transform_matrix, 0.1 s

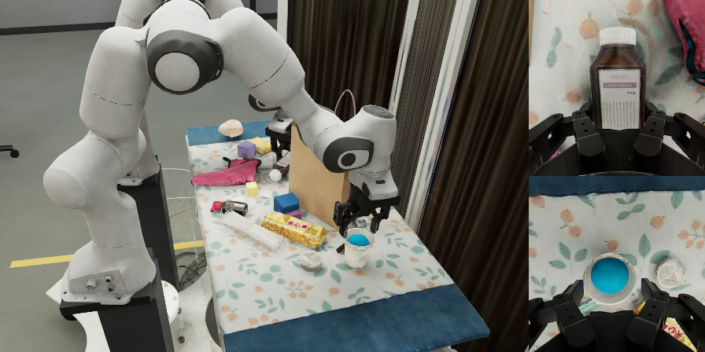R 585 -289 106, -1 0 -100, -100 -5 1, 72. L 515 189 30, 0 1 -100, -72 69 1, 57. Camera 200 -1069 818, 15 82 -55, 98 -18 0
right matrix: 0.049 -0.999 -0.012 0.585 -0.999 -0.049 -0.002 -0.289 0.002 0.012 -1.000 0.106; gripper: 0.072
left matrix: -0.689 -0.725 -0.004 0.515 -0.725 0.689 0.007 0.189 -0.003 0.008 -1.000 0.030; gripper: 0.057

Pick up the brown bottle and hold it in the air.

right matrix: 0.057 -0.998 -0.016 0.585 -0.998 -0.057 0.008 -0.289 -0.009 0.016 -1.000 0.131
left gripper: 0.017
